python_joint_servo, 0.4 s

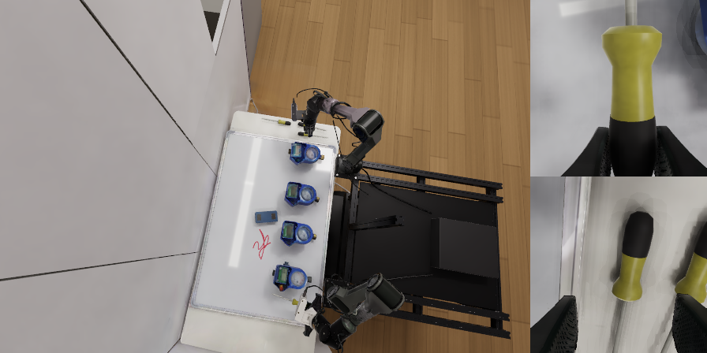R joints -37 92 -55 6 56 -49, 228 -459 101, 2 7 -100, 15 -99 -6, 46. L joints 56 58 -22 -25 59 78, 129 364 101, 26 -17 -95, -18 -98 13, 20. Camera 342 119 1288, 4 -24 -97, -99 -16 0
right.servo_j([-0.647, 1.611, -0.956, 0.101, 0.985, -0.862])
right.gripper.move(0.046)
left.servo_j([0.972, 1.016, -0.385, -0.430, 1.029, 1.360])
left.gripper.move(0.020)

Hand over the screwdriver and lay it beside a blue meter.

right.servo_j([-0.667, 1.680, -0.950, 0.090, 0.961, -0.796])
left.servo_j([0.988, 1.076, -0.322, -0.440, 0.918, 1.433])
left.gripper.move(0.000)
